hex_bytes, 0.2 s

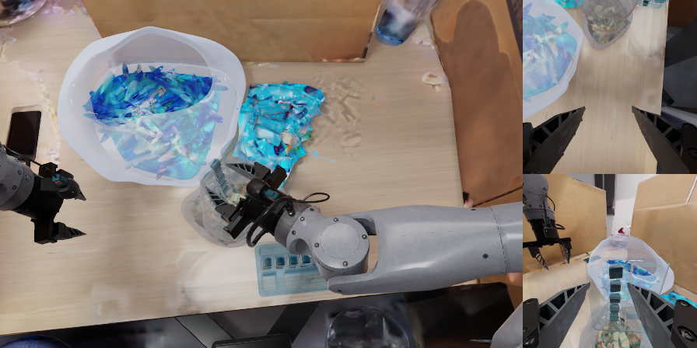R -72 605 265, -74 28 61, 63 -2 78, 54. L -348 685 221, 23 97 4, 19 -1 -98, 70. Camera 848, 0 91 41, 100 0 0

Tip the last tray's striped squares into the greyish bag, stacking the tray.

7CA81A7908E16857AA67D80080080080080080025D
